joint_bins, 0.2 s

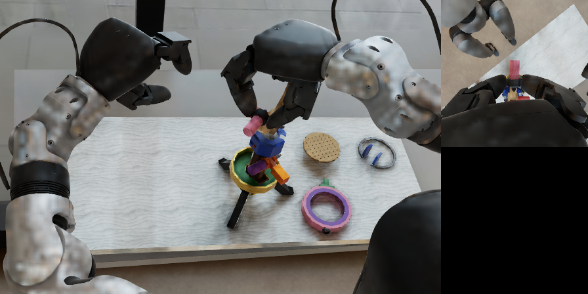R joints -97 -37 63 -2 9 38 35, 300 47 285, -24 17 -96, 59 81 -1, 18, tips -19 86 122, -17 111 114, -53 60 56. L joints -48 55 -28 38 9 -48 8, 383 146 256, 39 -63 -67, 38 -55 74, 27, tips 2 64 128, 2 98 131, 42 40 58. Camera -135 202 780, 61 -16 -78, -8 -99 14

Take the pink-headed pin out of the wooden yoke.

128 128 128 128 128 128 128 0 128 128 128 128 128 128 128 128 128 135 125 135 133 145 101 159 88 128 128 128 128 128 128 128 128 128
